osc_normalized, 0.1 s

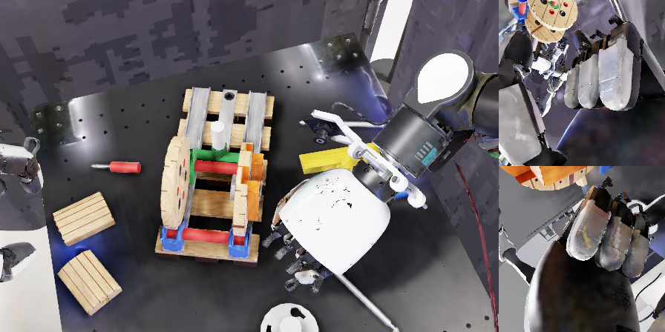R 397 -79 37, -16 -7 -98, 44 -90 -1, 27, tips 33 96 71, 33 43 77, 25 75 6, 39 75 -6, 52 74 -22. L 456 211 183, 0 -65 -76, 91 -32 27, 47, tips 22 -104 71, 21 -32 73, 23 -72 9, 39 -70 -3, 56 -67 -12. Camera 171 74 698, 47 -14 -87, -29 -96 0

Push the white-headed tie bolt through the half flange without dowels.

[0.000, 0.000, 0.000, 0.000, 0.000, 0.000, 0.35, 0.000, 0.000, 0.000, 0.000, 0.000, 0.000, 0.000, 0.000, 0.000, 0.000, 0.000, 0.000, 0.000, 0.000, 0.000, 0.000, 0.000, 0.000, 0.000, 0.000, 0.000, -0.13, 0.000, 0.000, 0.000, 0.000, 0.000, 0.000, 0.000, 0.000, 0.000, 0.000, 0.000, 0.000, 0.000, 0.000, 0.000]
